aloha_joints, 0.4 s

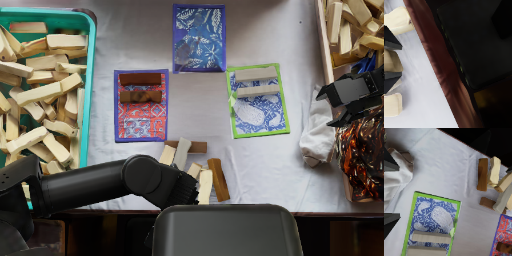R joints -26 -63 42 -99 0 2 79, 374 -276 194, -15 41 -90, 94 34 -1, 55. L joints -32 35 -82 -110 -66 -39 -76, 184 62 51, 3 -1 -100, 43 90 0, 29. Camera 146 33 1171, 19 0 -98, 0 -100 0
[-0.552, 0.618, -1.437, -1.920, -1.145, -0.678, -1.325, 0.27, -0.458, -1.093, 0.728, -1.731, 0.001, 0.043, 1.383, 0.52]

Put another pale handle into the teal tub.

[-0.589, 0.658, -1.390, -2.070, -1.001, -0.661, -1.472, 0.00, -0.458, -1.093, 0.728, -1.731, 0.001, 0.043, 1.383, 0.52]
